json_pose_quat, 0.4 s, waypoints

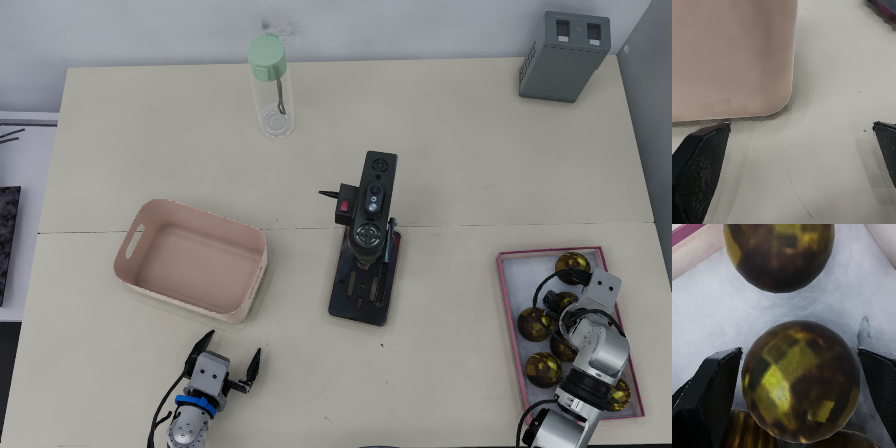R 352 -346 30, 53 -11 -84, -41 -90 -13, 69. L 267 229 33, 89 -30 -35, -34 -94 -5, 81. Camera 55 58 1079, 39 0 -92, 3 -100 1
{"right": {"position": [0.352, -0.346, 0.030], "rotation": [0.005, -0.934, 0.221, -0.280], "gripper": 0.069}, "left": {"position": [0.267, 0.229, 0.033], "rotation": [0.080, 0.806, -0.155, 0.566], "gripper": 0.081}}

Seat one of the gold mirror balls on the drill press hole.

{"right": {"position": [0.352, -0.345, 0.028], "rotation": [0.007, -0.935, 0.221, -0.278], "gripper": 0.068}}
